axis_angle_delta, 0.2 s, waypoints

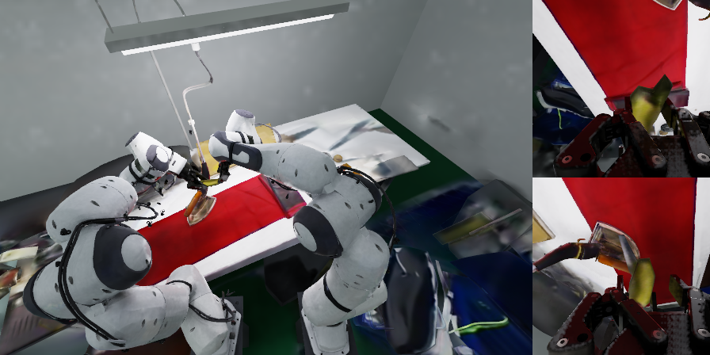R 506 195 350, -6 42 -90, -99 -14 0, 59. L 495 270 321, 7 -49 -87, 99 15 0, 40. Camera -108 -2 1089, 63 -1 -78, -5 -100 -3

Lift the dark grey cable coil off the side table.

right position: 1.6 -4.3 3.1; rotation: -0.39 0.06 -0.92 4.1; gripper: 8.8
left position: -1.3 6.2 0.3; rotation: 0.24 0.54 0.81 4.7; gripper: 0.0
